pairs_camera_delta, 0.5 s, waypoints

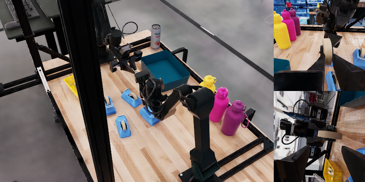R 12 -52 1215, -33 -57 75, 21 73 65, 50. L -11 -96 1273, 58 71 -41, -81 41 -43, 12. Camera 981, 0 -71 -70

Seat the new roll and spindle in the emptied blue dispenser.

R: position x=+56 y=+52 z=-89 rotation rx=+4.7 ry=+15.4 rz=-41.5 grip=+2 | L: position x=+23 y=+50 z=-25 rotation rx=+15.6 ry=-7.9 rz=+9.8 grip=-12
